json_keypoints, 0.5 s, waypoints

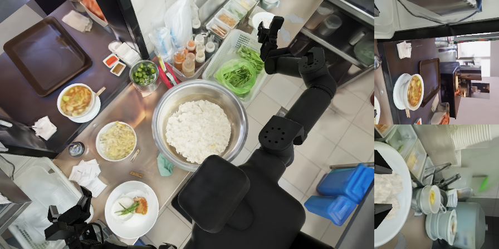R 330 -863 183, 49 -83 -28, -86 -50 -1, 41. L 465 338 308, 94 -24 -24, -26 -97 -3, 107. Camera 163 8 1059, 16 -19 -97, -77 -63 0
{"right": {"points": [271.8, -763.8, 215.8, 356.6, -847.9, 182.7, 303.5, -878.8, 182.4]}, "left": {"points": [351.9, 366.9, 336.9, 448.4, 276.6, 306.1, 481.0, 398.9, 310.2]}}

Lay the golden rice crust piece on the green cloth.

{"right": {"points": [255.3, -739.6, 236.5, 342.5, -822.0, 203.0, 284.8, -855.9, 202.9]}}
